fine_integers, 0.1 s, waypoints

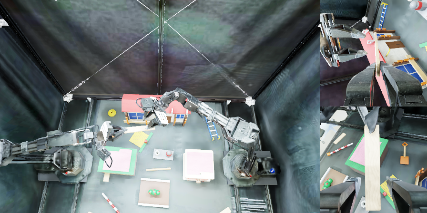R 142 59 307, -37 63 -68, 92 36 -16, 38. L 103 153 316, 28 -86 -43, -29 35 -89, 5. Camera -216 4 1238, 43 -1 -90, 2 -100 2
14196,5936,30716,-13969,-19036,-4058,3756,10266,15268,31632,-6158,25142,-16262,494

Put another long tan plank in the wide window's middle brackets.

14468,5176,32269,-13927,-18903,-4276,3796,10280,15278,31622,-6154,25071,-16336,0
